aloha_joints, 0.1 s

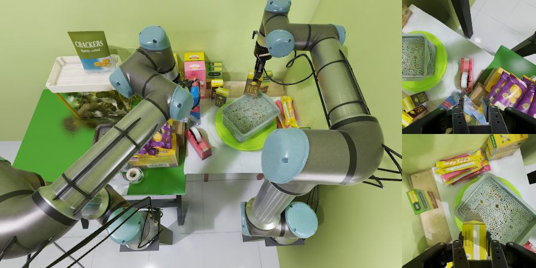R joints 85 -80 80 -91 -90 -78, 577 -217 318, 0 0 -100, -96 28 0, 37. L joints 51 -101 99 -95 -94 -73, 414 113 343, 3 -12 -99, -54 83 -12, 35. Camera -83 43 1013, 48 -1 -88, -3 -100 -1
[0.887, -1.755, 1.735, -1.658, -1.644, -1.265, 0.39, 1.490, -1.388, 1.402, -1.583, -1.571, -1.365, 0.42]

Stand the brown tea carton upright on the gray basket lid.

[0.887, -1.755, 1.735, -1.658, -1.644, -1.265, 0.40, 1.424, -1.532, 1.596, -1.637, -1.570, -1.431, 0.21]
